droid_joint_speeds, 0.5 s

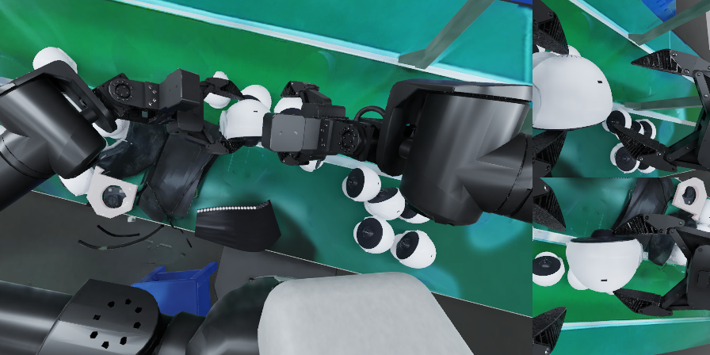R joints -140 -22 116 -120 -93 31 6, 399 117 412, 30 55 -78, 89 12 43, 92. L joints -56 94 -44 -134 62 32 -42, 392 186 389, 28 -70 -66, -96 -23 -17, 87. Camera 192 87 932, 16 5 -99, 23 -97 -1

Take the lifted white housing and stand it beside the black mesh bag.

[-0.04, -0.04, -0.01, -0.02, -0.01, 0.01, 0.03, 0.00, -0.01, 0.06, 0.00, 0.01, 0.02, -0.04, -0.04, 0.30]
